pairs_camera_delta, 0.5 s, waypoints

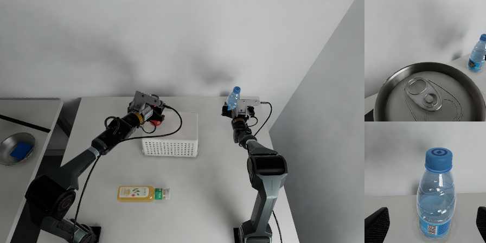R 256 -76 1055, 3 -59 81, 100 3 -2, 93. L -105 -68 876, 43 -46 78, 89 38 -26, 58. Camera 959, 2 -56 -83

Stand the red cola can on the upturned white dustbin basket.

R: position x=+11 y=-23 z=+50 rotation rx=-2.1 ry=-0.1 rz=+1.3 grip=+1 | L: position x=+6 y=-3 z=-2 rotation rx=+4.5 ry=+2.2 rz=+0.4 grip=-41
